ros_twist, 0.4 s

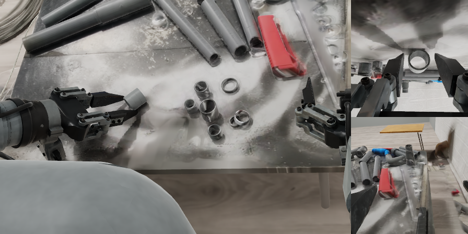R 416 -213 116, 95 14 -29, 14 -99 -3, 101. L 437 126 15, 55 -54 -64, 70 71 0, 38. Camera -3 -199 699, 50 29 -82, 15 -96 -25

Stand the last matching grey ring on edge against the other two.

right_twist: {linear: {x: 0.000, y: 0.000, z: 0.000}, angular: {x: 0.00, y: 0.00, z: 0.00}}
right_gripper: {position: 0.101}
left_twist: {linear: {x: -0.041, y: 0.041, z: 0.057}, angular: {x: 0.00, y: 0.00, z: 0.00}}
left_gripper: {position: 0.039}
